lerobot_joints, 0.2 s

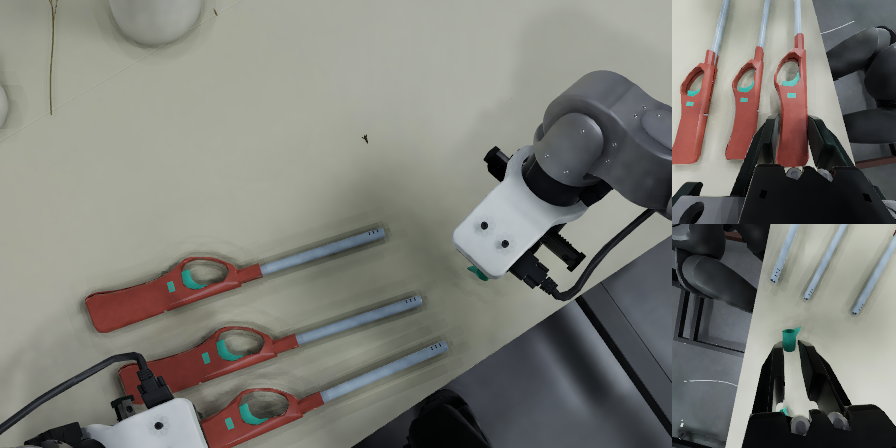R joints -49 -83 53 4 26 -7 75, 212 -205 45, -17 45 -88, 97 22 -7, 13. L joints -52 69 -52 -14 -28 17 -59, 219 78 32, -12 -62 -78, -98 19 0, 29. Camera 157 -11 827, 19 -12 -97, -54 -84 0
{"right_j1.pos": -49.4, "right_j2.pos": -83.4, "right_j3.pos": 53.2, "right_j4.pos": 4.4, "right_j5.pos": 25.8, "right_j6.pos": -7.4, "right_j7.pos": 74.6, "right_grip.pos": 17, "left_j1.pos": -52.3, "left_j2.pos": 68.5, "left_j3.pos": -51.8, "left_j4.pos": -13.5, "left_j5.pos": -27.9, "left_j6.pos": 17.2, "left_j7.pos": -59.3, "left_grip.pos": 36}

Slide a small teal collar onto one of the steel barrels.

{"right_j1.pos": -45.9, "right_j2.pos": -85.2, "right_j3.pos": 53.8, "right_j4.pos": -2.1, "right_j5.pos": 33.9, "right_j6.pos": 3.1, "right_j7.pos": 69.6, "right_grip.pos": 0, "left_j1.pos": -51.2, "left_j2.pos": 69.9, "left_j3.pos": -50.6, "left_j4.pos": -16.0, "left_j5.pos": -30.1, "left_j6.pos": 19.8, "left_j7.pos": -56.4, "left_grip.pos": 21}
